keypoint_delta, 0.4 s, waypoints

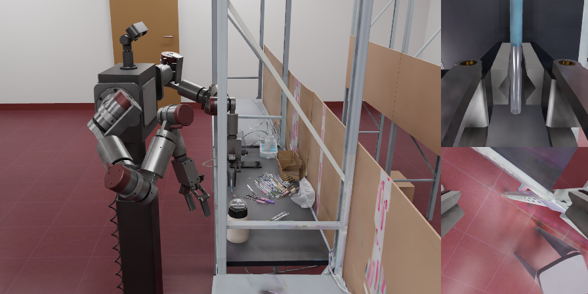R -66 719 1319, 30 95 -5, 55 -21 -81, 82. L 49 823 1788, 0 99 -14, -100 0 0, 9. Camera 855, 0 34 94, 100 0 0

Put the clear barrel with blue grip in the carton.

R500500500500500500500500500 L499481499510500501492500501
